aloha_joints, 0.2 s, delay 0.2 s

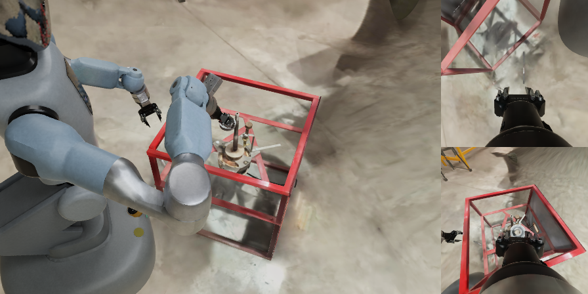R joints 23 48 -59 114 125 -35 57, 521 -22 614, 50 28 -82, 47 -88 -1, 50. L joints 69 -41 -17 -88 37 12 54, 329 436 251, 19 2 -98, -98 -9 -19, 57. Camera 187 -805 1469, 24 61 -76, 93 -37 0
[1.213, -0.715, -0.305, -1.530, 0.650, 0.208, 0.940, 0.55, 0.408, 0.838, -1.035, 1.982, 2.175, -0.604, 1.001, 0.49]

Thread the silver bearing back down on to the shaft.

[1.213, -0.715, -0.305, -1.530, 0.650, 0.208, 0.940, 0.56, 0.449, 1.093, -1.059, 1.743, 2.253, -0.514, 1.104, 0.16]
